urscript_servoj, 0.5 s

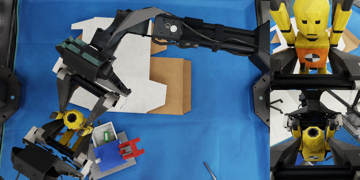R joints -9 33 -33 64 70 -81, -80 133 301, -79 47 -40, 51 86 1, 49. L joints -48 7 25 65 95 -127, -93 138 233, 82 -48 -30, -50 -87 1, 48. Camera -129 24 789, 20 -2 -98, 1 -100 2
servoj([-0.1543, 0.5777, -0.5802, 1.1200, 1.2261, -1.4183]) # right
rq_move(70) # right
servoj([-0.8387, 0.1265, 0.4300, 1.1361, 1.6558, -2.2090]) # left
rq_move(75) # left

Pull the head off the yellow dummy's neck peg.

servoj([-0.1527, 0.5782, -0.5809, 1.1190, 1.2285, -1.4163]) # right
rq_move(255) # right
servoj([-0.8389, 0.1265, 0.4300, 1.1339, 1.6570, -2.2097]) # left
rq_move(238) # left
